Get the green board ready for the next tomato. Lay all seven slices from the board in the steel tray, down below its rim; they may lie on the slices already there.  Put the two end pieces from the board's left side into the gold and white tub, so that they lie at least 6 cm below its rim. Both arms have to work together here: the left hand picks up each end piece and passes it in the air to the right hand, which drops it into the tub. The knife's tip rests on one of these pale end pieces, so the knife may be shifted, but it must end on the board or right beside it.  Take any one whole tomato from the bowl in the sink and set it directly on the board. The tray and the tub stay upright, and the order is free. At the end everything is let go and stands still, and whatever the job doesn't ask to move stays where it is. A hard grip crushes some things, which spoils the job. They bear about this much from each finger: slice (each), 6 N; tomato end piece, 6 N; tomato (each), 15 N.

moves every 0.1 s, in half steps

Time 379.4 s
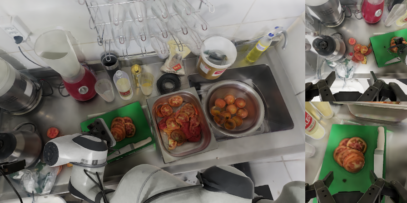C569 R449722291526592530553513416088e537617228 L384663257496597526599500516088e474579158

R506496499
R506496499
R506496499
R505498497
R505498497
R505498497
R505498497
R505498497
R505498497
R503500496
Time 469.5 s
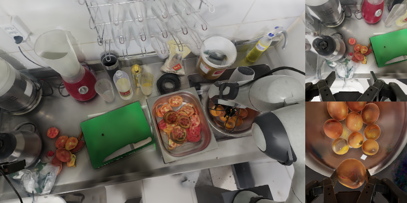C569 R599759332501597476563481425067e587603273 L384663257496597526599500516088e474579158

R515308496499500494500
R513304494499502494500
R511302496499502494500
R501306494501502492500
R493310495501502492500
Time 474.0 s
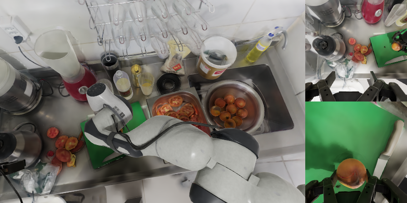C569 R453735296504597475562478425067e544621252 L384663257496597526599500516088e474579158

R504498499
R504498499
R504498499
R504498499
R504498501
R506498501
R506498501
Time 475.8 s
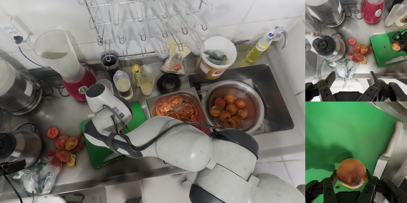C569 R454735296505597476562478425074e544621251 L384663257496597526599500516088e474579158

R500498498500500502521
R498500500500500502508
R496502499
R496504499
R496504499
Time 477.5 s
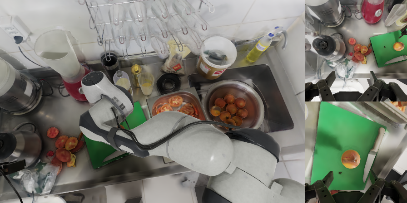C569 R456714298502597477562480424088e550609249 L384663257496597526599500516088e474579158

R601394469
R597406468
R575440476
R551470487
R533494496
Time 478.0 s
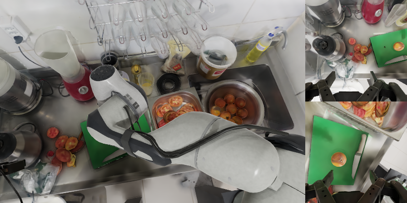C569 R467699293502597476562480424088e560594243 L384663257496597526599500516088e474579158

R520504503
R513506506
R510502510
R507500509
R505498507
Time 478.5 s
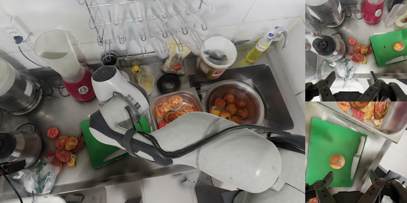C569 R469700293504597476562479425088e560594243 L384663257496597526599500516088e474579158

R501498504
hold
hold
hold
hold
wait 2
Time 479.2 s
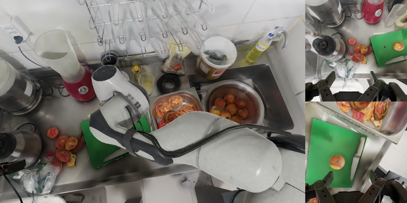C569 R470700293504597476562479425088e560594243 L384663257496597526599500516088e474579158

hold
hold
hold
hold
hold
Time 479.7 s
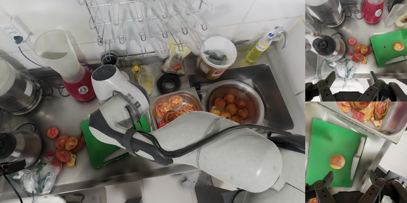C569 R469699294504597476562479425088e560594243 L384663257496597526599500516088e474579158

hold
hold
hold
hold
hold
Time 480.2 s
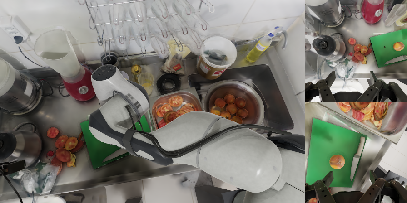C569 R469699294504597476562479425088e560594243 L384663257496597526599500516088e474579158

done
